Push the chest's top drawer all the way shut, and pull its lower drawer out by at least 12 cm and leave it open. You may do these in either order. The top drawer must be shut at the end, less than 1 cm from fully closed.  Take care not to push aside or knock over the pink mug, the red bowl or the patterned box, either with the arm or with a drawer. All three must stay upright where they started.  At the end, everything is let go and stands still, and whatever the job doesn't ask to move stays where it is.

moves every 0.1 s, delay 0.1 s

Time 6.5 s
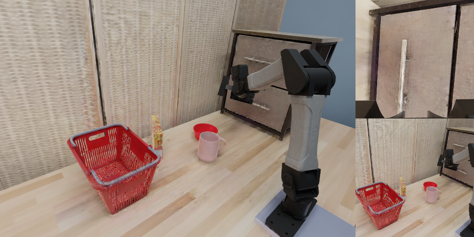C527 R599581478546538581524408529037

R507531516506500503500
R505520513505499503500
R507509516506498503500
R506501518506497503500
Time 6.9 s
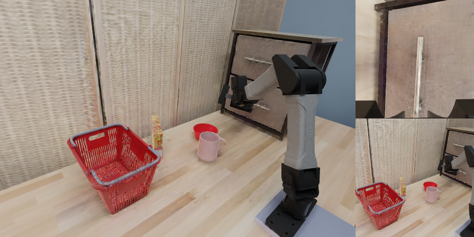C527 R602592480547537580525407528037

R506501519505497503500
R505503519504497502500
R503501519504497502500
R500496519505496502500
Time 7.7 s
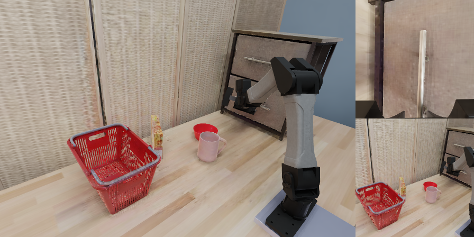C527 R608596484547537580526407527037

R498495514504497502500
R496494512504496502500
R495493512504496502500
R494493511504497502500
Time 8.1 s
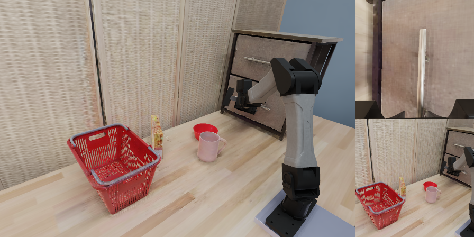C527 R609596485547537580527407527037

R495493511504497501500
R495493510504497501500
R496494509504498501500
R497496506502498501500
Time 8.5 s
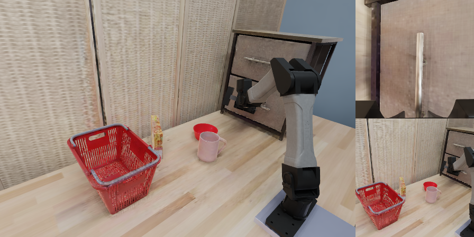C527 R608596487546535582527407525037

R498498504
R499500501
hold
hold
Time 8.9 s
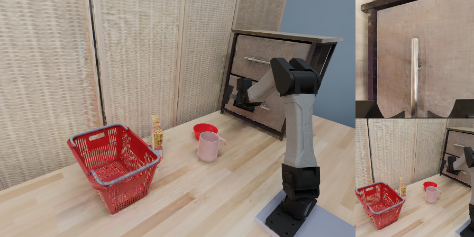C527 R607594488544534583527407524037

hold
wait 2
R500501499500501500463
R500501499500501500463
R500501499500501500477
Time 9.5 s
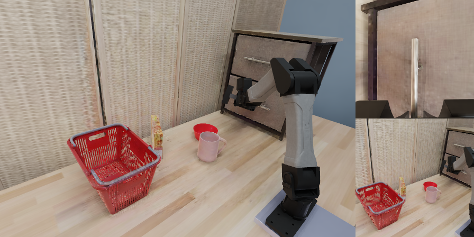C527 R607595488544535583527407524016

R501498500501501500492
R501498500501501500492
R501498500501501500492
R494498494
R487498488
R477498479
R469498469
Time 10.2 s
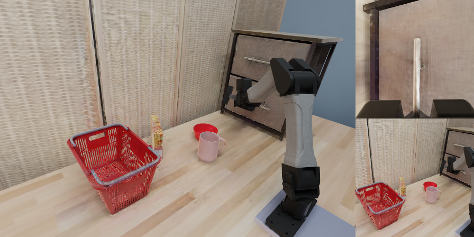C527 R607595488544534583528407524009

R464498465
R461498463
R460498463
R462498465
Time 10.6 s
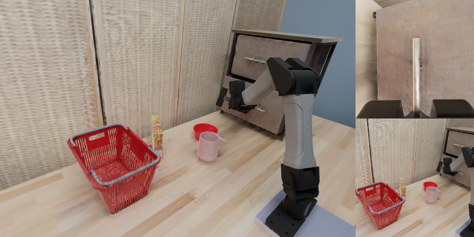C527 R598595480546532582527406522008

R461498463497498500492
R459498463497498501492
R461498465498498501492
R462498466498498500492
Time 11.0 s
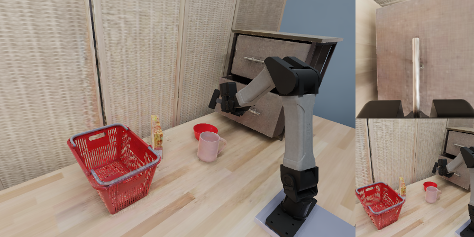C527 R588595472548532582527406521008

R463498467498497501492
R469497472498496501492
R474497476498496501492
R482497483498496501520
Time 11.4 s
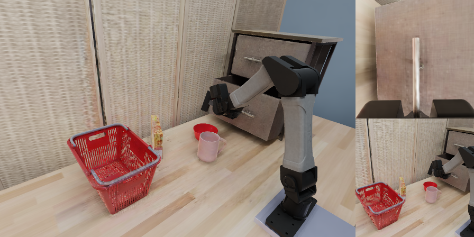C527 R580595464549532581527406521008

R487497488498496501520
R490497491498496501519
R495497492498497501500
R500497493
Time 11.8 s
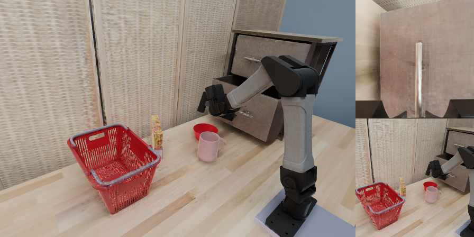C527 R576595462547533582526406523029

R500497493
R500498494
R500501496
R492500492499499500516
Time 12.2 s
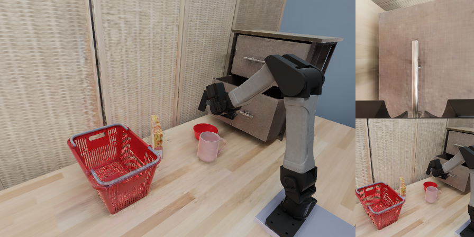C527 R576593461546533582527406523028

R484497487499499500516
R474483479500500500540
R470468473501501500527
R476450476502503500518
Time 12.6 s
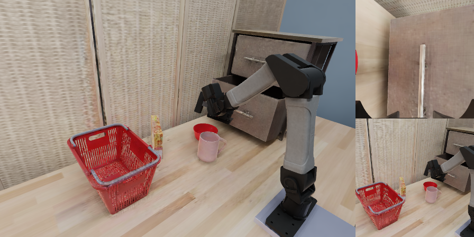C527 R570593457542536583526407527065

R483438482503505500500
R496452489503506499500
R504473493501506497500
R509494494499505495500
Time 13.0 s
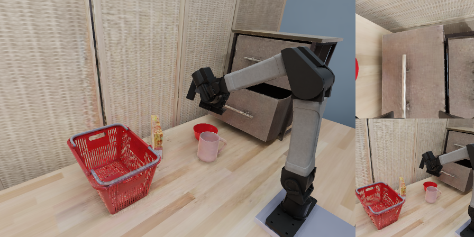C527 R561577452540535585529407524074

R507501497498504495500
R505499500500503497500
R504499501501503498500
R502498502502503499500
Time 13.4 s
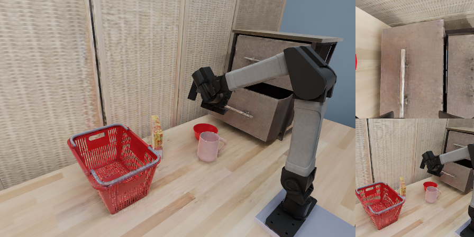C527 R563577450543535583527407526074

R501499502
R500500503
R499501503
R499501503
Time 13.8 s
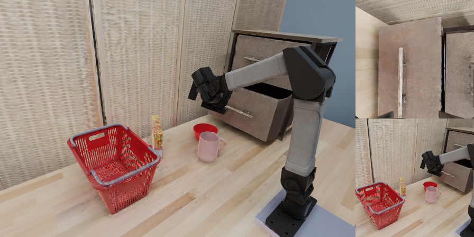C527 R563577450545534583526407524074

hold
hold
hold
hold
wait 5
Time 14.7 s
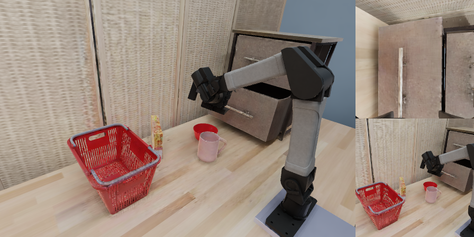C527 R563577451545534583526406524074

hold
hold
hold
hold
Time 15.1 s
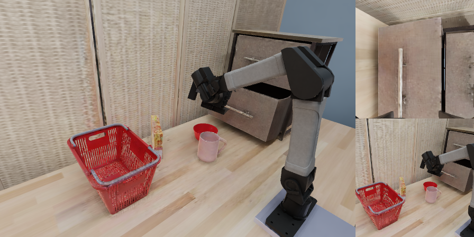C527 R563577451545533583527406523074

hold
hold
hold
hold
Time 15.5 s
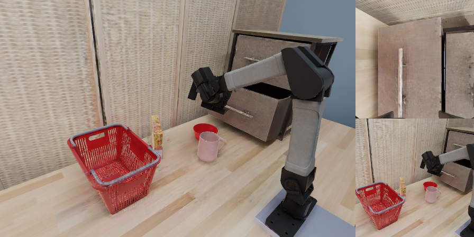C527 R563577451545533583527406523074

done
